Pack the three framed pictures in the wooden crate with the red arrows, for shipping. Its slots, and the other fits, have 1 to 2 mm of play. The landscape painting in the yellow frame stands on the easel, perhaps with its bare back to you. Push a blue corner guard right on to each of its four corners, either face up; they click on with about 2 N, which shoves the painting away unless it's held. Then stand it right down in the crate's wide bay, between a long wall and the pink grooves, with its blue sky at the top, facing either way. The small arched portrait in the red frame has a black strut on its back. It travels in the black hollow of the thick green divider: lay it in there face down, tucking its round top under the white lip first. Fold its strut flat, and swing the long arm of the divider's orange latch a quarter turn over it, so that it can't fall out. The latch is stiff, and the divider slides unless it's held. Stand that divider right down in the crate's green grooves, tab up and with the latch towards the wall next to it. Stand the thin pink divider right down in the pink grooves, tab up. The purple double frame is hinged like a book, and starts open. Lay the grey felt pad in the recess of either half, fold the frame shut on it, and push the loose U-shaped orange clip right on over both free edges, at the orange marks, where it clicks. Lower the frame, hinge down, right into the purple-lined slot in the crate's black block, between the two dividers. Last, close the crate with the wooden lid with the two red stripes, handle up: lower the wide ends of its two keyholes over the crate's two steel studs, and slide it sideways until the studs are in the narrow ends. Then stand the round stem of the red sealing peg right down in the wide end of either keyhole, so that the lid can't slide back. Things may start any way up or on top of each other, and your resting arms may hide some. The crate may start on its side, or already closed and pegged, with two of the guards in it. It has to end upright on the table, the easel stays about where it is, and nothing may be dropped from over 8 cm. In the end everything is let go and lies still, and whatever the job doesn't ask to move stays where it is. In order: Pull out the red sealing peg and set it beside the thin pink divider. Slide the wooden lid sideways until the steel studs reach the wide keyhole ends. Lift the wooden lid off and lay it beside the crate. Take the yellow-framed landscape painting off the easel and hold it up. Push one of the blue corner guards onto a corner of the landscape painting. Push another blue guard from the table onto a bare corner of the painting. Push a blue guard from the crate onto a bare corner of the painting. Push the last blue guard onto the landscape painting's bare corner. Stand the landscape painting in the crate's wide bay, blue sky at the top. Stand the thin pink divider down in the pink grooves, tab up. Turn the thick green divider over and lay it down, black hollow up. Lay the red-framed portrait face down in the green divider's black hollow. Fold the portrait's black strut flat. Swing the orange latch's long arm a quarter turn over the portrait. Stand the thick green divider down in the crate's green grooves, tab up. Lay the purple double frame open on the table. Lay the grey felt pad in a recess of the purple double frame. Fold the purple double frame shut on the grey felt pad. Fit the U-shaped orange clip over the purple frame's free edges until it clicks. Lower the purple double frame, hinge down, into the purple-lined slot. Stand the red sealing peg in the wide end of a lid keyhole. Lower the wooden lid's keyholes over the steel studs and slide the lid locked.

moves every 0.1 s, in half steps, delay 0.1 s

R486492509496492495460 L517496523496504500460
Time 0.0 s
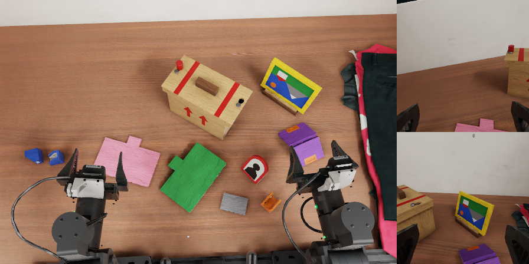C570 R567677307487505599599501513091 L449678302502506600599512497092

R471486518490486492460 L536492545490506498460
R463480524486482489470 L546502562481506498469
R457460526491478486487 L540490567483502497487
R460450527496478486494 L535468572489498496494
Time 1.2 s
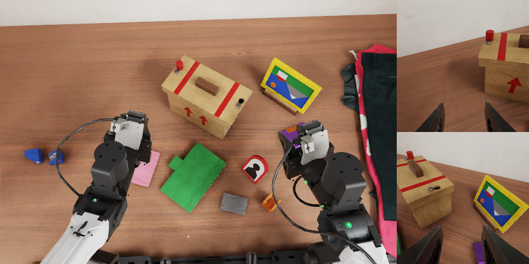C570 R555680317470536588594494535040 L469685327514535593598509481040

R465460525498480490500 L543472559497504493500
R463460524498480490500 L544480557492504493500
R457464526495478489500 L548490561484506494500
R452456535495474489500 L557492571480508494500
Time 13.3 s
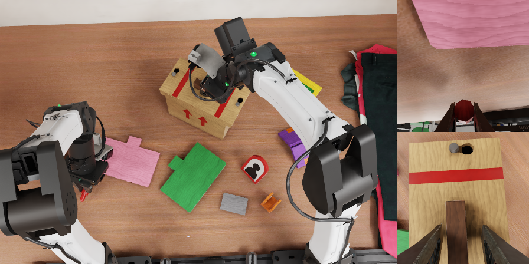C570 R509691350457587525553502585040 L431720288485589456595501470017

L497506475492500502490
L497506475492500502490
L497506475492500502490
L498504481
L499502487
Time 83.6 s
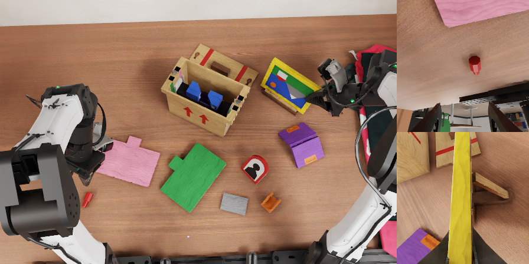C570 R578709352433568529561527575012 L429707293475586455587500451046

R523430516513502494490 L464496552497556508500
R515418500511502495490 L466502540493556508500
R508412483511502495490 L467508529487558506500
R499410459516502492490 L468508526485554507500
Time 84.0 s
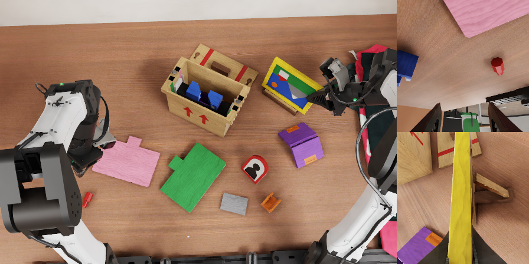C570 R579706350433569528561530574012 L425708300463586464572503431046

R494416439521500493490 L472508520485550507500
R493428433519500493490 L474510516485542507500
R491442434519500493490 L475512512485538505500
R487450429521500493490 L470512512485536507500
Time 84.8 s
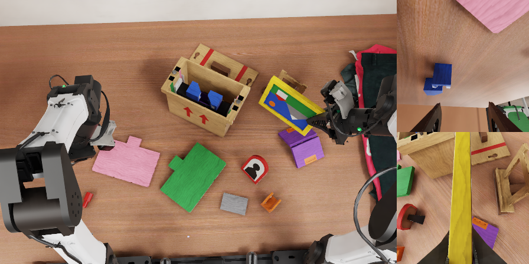C570 R572694328435568533562522576012 L419709308450584478541501409046

R476460429520500495490 L468524506487530506500
R484462452520500495490 L472518497485524505500
R481464454520498495490 L478512499486520504500
R470468445518498496490 L481512507494516505500
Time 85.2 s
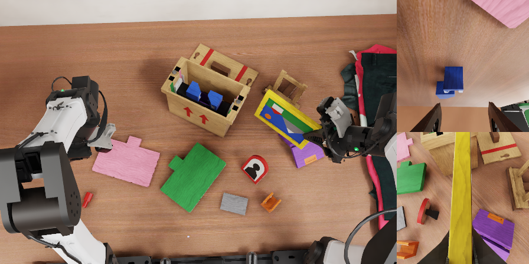C570 R568692317436568536562517577011 L416711311446583484530500404046

R461466434520496495490 L482514513497514503500
R468466449518496496490 L483512506495512504500
R459470450516496497490 L485510496493508503500
R448476445514498498490 L489510490491504504500
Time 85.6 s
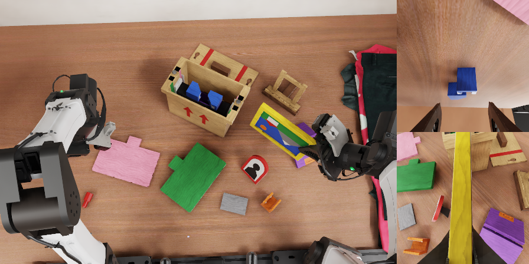C570 R564689308438567541561510578011 L415712314445583489523502403046

R439474436516498497490 L488510488493502503500
R458476458513500499490 L489508490493500503500
R456480467513504499490 L488508488493500503500
R445484468513504499490 L491508491495500504500
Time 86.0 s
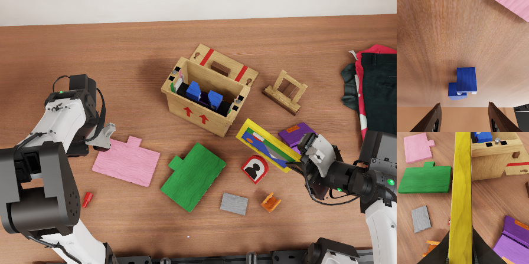C570 R554686299437564544558502581011 L414712314445583489522501402046

R432482459513506499490 L494506492
R457484474507510501490 L497504497
R460492490503516501490
R455494503504516500490
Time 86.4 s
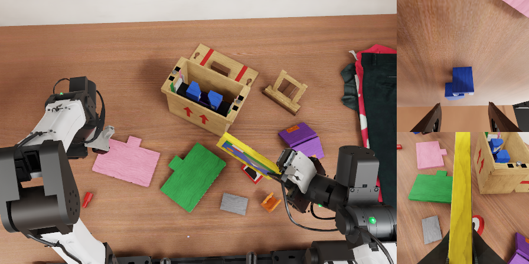C570 R543683293435559547554493584011 L414713313444582487521499402046

R450494501504516500490
R464494508504520500490
R486494513503522501490
R495498518504520498490
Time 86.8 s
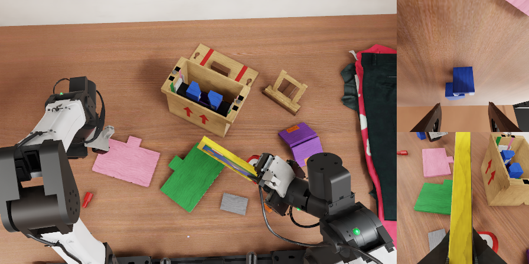C570 R532683292433558547552491585011 L413713313443582487521500402046

R493498519504516498490
R488498517504512498490
R490498516504512498490
R492496517505510497490
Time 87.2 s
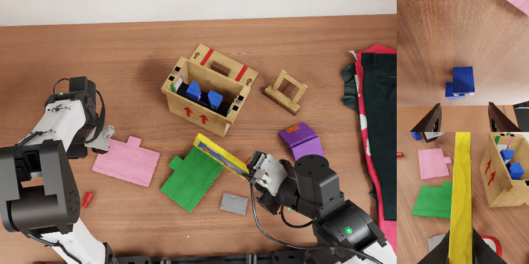C570 R529685293435558549555491583011 L413713313443582487521500402046

R494494516505510497490
R493494514505510497490
R493492514506508499490
R498488514507508501490
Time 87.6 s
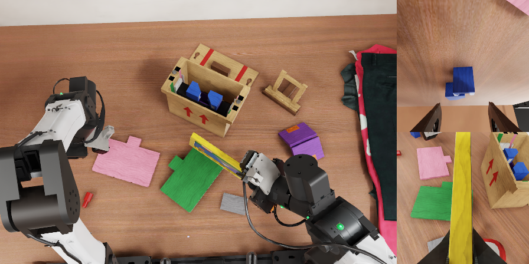C570 R527686294437560549555490583011 L413713313443582487521500402046

R503486512507508501490
R504486509507508501490
R504486509507506501490
R504486509507506501490
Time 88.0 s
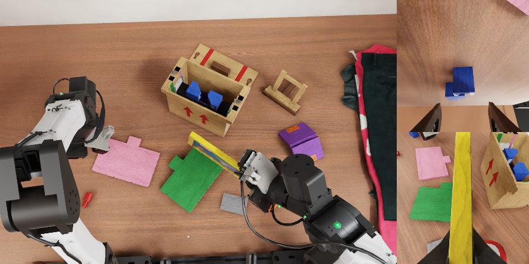C570 R526686294437560550556490582011 L413713313443582487521500402046

R504484509507506501490
R503488507504506500490
R503490505
R500492504
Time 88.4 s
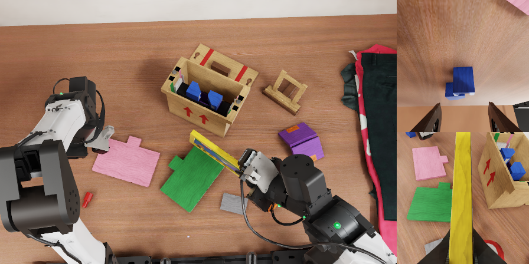C570 R527686295439560552557489581011 L413713313443582487521500402046

R499492503
R498492501
R498492501
R498492501
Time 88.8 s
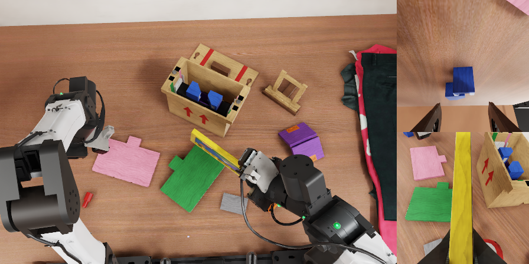C570 R527686295439560552558489580011 L413713313443582487521500402046

R498492501
R498492501
R498492501
R498492501
R498492501 L496508500
R498492501 L488514499
R498492501 L482524495500498500500
R498492501 L481528491
R500494500 L486522493
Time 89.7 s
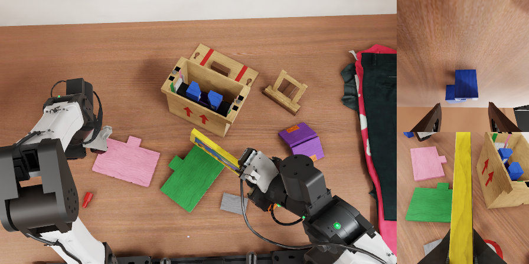C570 R527686295439559553558489580011 L411716313444582488523502403046

L489518494
L490516498
L492514497
L491514495
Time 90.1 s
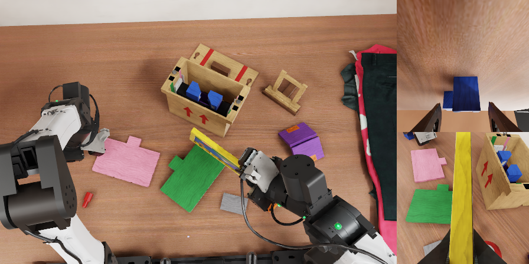C570 R527685295439559553558488580011 L409719312444582488523502403046

L491512495
L491514495
L494510496
L494510496
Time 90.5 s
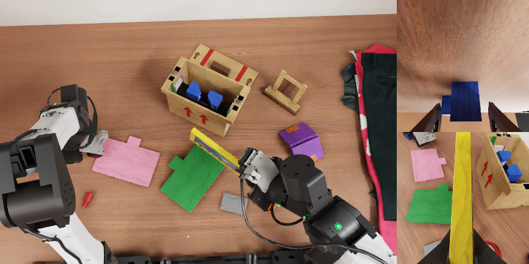C570 R527685295439559553558488580011 L408721312444582488523502403046

L492510497
L494508496
L497506497
hold
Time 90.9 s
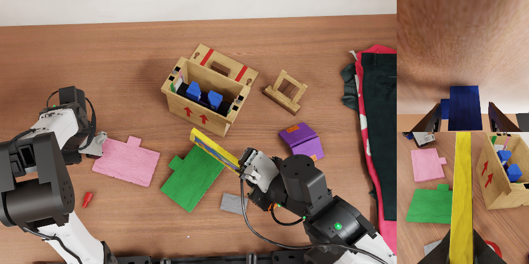C570 R527685295439559553558488580011 L407722312444582488523501403046

hold
hold
R495496489506502508490 L500500500498500501460
R493492479512504516490 L500500500498500501460
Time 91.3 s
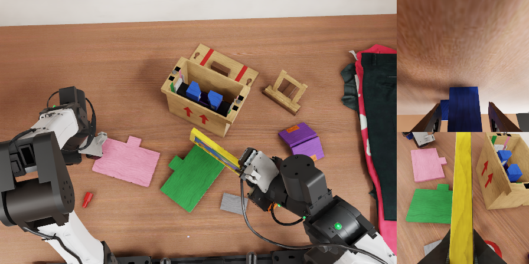C570 R527684295439558553558488580011 L407722312444582487523501403036

R491510471508506518490 L500498500498500501475
R495548469498510510490 L500498500498500501475
R501558484492512502490 L505482520507502501475
R509552496492512497490 L510466540514502502490
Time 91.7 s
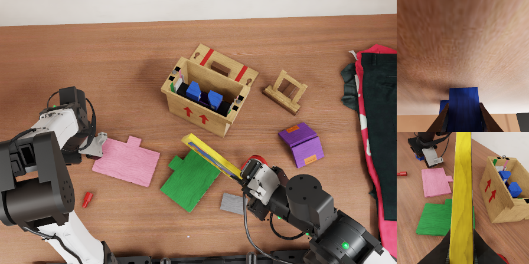C570 R523680290431546556558489581011 L407722311444582487523501403026

R511536506496512495490 L511454537514502502490
R508532503496508495490 L508440532514500502490
R507532501496504495490 L523440520511488499490
R507530501497504497490 L535438519513476499490
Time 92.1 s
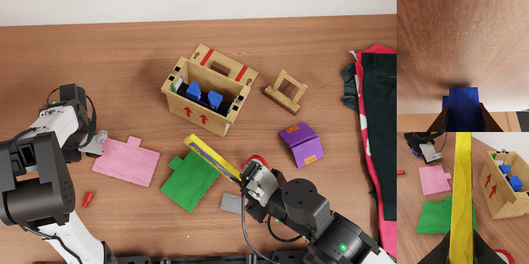C570 R524682290433547558561490579011 L408720312444582485523498403026

R506526499 L549444530522462499490
R504516500 L561458531525452497490
R503508501 L568474528525446497490
L573486524524442495490
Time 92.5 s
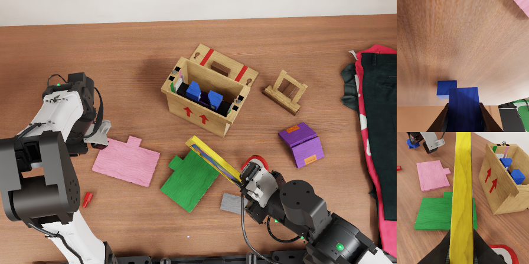C570 R524686290435548558562491578011 L415712312448582476540499408026

L574486521524440495490
L575484520523438494490
L577484519523438494490
L580486520523438494490
